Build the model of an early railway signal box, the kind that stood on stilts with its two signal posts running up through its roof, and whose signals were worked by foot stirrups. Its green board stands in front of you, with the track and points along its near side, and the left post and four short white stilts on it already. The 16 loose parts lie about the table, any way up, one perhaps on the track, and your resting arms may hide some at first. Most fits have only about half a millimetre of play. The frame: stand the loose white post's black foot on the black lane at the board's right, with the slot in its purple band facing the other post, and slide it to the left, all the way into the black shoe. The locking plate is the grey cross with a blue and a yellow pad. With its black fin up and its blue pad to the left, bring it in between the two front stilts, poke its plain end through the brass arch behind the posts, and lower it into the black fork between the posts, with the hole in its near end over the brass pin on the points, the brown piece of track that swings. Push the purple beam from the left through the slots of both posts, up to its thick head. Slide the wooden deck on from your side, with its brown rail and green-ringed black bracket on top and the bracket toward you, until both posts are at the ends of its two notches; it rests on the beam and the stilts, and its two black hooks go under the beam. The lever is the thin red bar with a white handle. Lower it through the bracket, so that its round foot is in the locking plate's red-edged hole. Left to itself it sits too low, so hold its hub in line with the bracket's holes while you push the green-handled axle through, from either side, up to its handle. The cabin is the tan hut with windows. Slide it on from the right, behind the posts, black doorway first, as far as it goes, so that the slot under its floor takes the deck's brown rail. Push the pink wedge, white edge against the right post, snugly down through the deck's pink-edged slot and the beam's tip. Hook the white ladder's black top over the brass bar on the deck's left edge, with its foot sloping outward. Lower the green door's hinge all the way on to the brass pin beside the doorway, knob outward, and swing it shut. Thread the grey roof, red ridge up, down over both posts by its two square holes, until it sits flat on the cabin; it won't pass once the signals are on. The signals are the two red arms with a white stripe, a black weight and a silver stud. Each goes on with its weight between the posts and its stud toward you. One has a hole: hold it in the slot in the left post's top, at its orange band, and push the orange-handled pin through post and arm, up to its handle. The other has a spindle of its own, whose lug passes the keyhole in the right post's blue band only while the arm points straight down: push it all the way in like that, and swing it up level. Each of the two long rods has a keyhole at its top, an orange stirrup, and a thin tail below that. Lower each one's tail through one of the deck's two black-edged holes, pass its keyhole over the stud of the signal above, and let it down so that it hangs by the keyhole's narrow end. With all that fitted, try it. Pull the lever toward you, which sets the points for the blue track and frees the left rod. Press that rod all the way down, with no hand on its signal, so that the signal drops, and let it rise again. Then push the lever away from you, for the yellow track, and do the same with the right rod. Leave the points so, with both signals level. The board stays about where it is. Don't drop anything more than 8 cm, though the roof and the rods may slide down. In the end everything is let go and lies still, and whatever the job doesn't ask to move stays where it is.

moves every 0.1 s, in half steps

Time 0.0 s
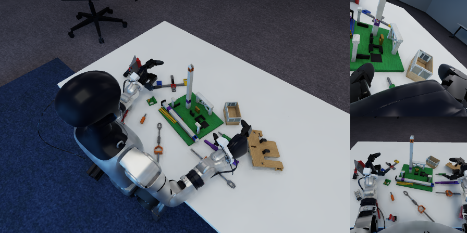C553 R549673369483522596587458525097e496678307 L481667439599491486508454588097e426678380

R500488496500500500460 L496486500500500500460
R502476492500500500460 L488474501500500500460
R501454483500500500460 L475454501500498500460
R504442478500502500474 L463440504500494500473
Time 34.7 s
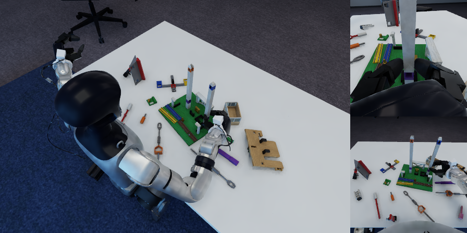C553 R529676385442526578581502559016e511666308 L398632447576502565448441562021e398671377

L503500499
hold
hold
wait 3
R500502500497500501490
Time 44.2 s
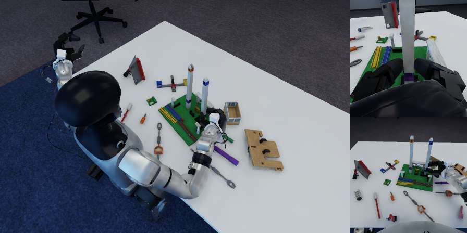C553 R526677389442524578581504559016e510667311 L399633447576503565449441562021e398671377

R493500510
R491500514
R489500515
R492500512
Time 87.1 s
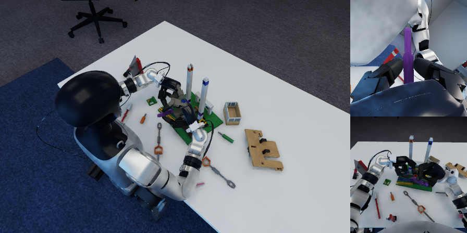C553 R486655371400504498496435576015e503674311 L496668392491550414595479478027e434660398

L500514482
L499512488
L498512490
L499514488
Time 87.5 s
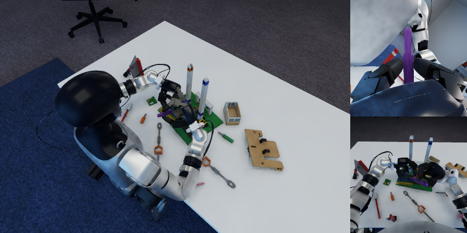C553 R486655371400504498496435576015e503674311 L496669390491550414595479478027e434661398

L499514488
L499512493
L499510497
L498508499
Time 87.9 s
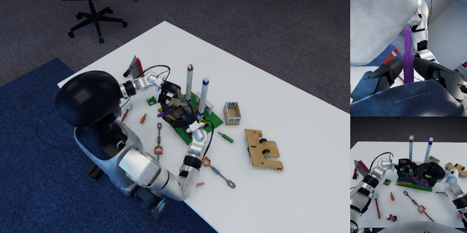C553 R486655371400504498496435576015e503674311 L496670388491550414595479478027e433661398

L498508499
L498508499
L500506500
hold
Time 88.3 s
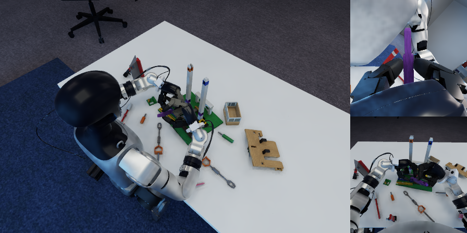C553 R486655371400504498496435576015e503674311 L496671388491551414596480478027e433662397

L500502500499500502471
L500500500499500502471
L500500500499500502483
L500500500499500502489
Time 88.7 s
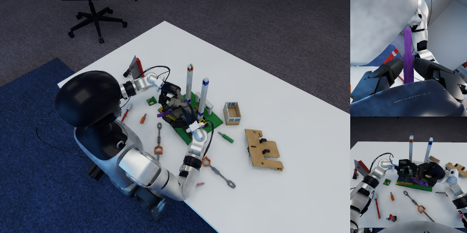C553 R486655371400504498496435576015e503674311 L496671388491550414596481478015e433662397

L500500500500500500489
L500500500500500500489
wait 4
R500500500500500500516
R500500500500500500516
R500500500499500502512
R500500500500500500507
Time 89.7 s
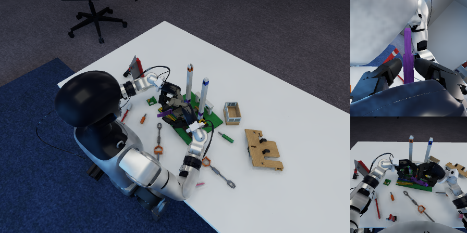C553 R486655371400503498496435576019e503674311 L496671388491550414596481478015e433662397

R500500500500500500506
R500500500500500500505
R500500500500500500505
R500500500500500500505
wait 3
R511500501
R521500501
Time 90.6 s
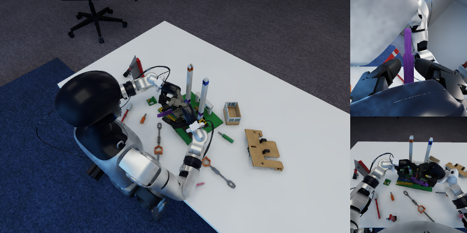C553 R487655371400503497496435576021e503674312 L496671388491550414596481478015e433662397

R528498502
R526498501
R522498500
R522498500
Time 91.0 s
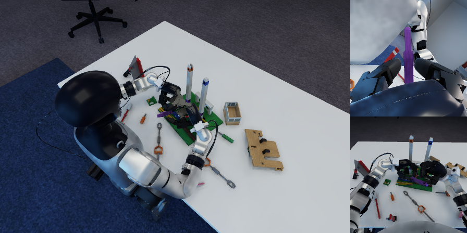C553 R490655371400503497496435576021e504673313 L496671388491550414596481478015e433662397

R521498501
R521498501
R517500501
R511500501
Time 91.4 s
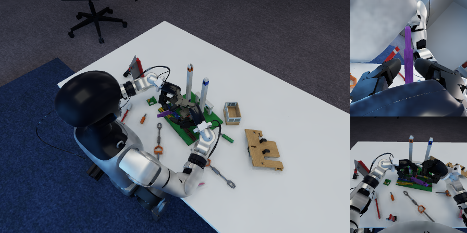C553 R493655371400503497496436576021e505672313 L496671388491550414596481478015e433662397

R506498501
R504498500
R504498500
R504498500
R504498502
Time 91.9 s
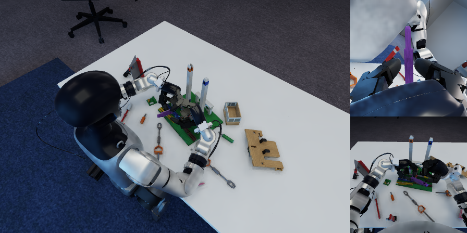C553 R493655371400503498496435576021e506672313 L496671388491550414596481478015e433662397

hold
hold
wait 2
R521498501492510489505
R542496505483520479505
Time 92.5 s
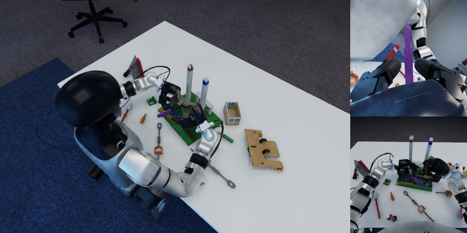C553 R496654371400507501496438578021e507670313 L496671388491550414596481478015e433662397

R554494508480528473505
R554494508481530471500
R556496509481530471500
R556496509481530471500
